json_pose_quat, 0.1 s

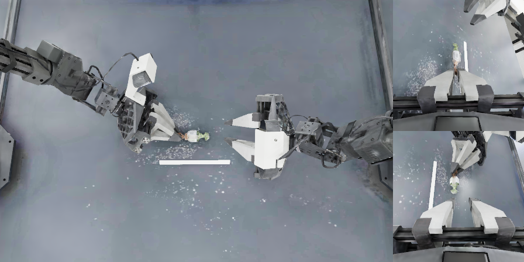R 47 -78 81, 28 80 -53, 89 0 46, 26. L 55 47 31, -32 -81 -50, -84 0 54, 4. Camera -169 -9 788, 29 1 -96, 0 -100 -1
{"right": {"position": [0.047, -0.078, 0.081], "rotation": [0.158, -0.541, -0.689, -0.456], "gripper": 0.026}, "left": {"position": [0.055, 0.047, 0.031], "rotation": [0.484, 0.695, -0.516, 0.129], "gripper": 0.004}}

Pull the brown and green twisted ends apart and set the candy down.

{"right": {"position": [0.047, -0.078, 0.074], "rotation": [0.217, -0.571, -0.679, -0.407], "gripper": 0.027}, "left": {"position": [0.053, 0.047, 0.020], "rotation": [0.454, 0.687, -0.542, 0.167], "gripper": 0.000}}
